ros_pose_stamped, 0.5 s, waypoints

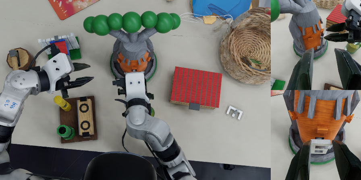R 340 7 97, 88 11 -47, 13 -99 2, 27. L 311 120 195, 39 -80 -46, -90 -44 0, 27. Camera 96 -14 917, 24 2 -97, 7 -100 0
right_pose: {position: {x: 0.3402, y: 0.0069, z: 0.0968}, orientation: {x: -0.856, y: -0.063, z: -0.513, w: 0.025}}
right_gripper: {position: 0.0272}
left_pose: {position: {x: 0.3113, y: 0.1204, z: 0.1946}, orientation: {x: 0.725, y: -0.451, z: 0.441, w: 0.278}}
left_gripper: {position: 0.0271}

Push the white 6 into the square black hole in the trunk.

right_pose: {position: {x: 0.3533, y: 0.0069, z: 0.0963}, orientation: {x: -0.856, y: -0.062, z: -0.513, w: 0.029}}
right_gripper: {position: 0.0148}
left_pose: {position: {x: 0.3114, y: 0.1203, z: 0.1947}, orientation: {x: 0.725, y: -0.451, z: 0.441, w: 0.278}}
left_gripper: {position: 0.0278}
